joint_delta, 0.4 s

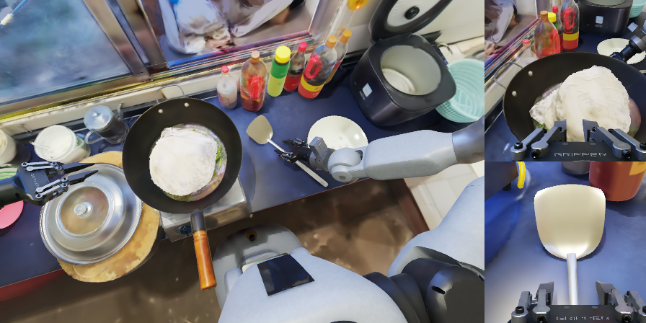R joints -150 -33 59 115 87 9 23, 444 -188 23, 60 37 -71, 53 -85 1, 49. L joints 138 -7 -114 -94 -51 22 83, 401 346 375, 28 -77 -58, -94 -34 0, 19. Camera 175 46 886, 28 -8 -96, -27 -96 0

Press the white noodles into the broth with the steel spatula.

R617573499649575431618501 L500500500500500500500501
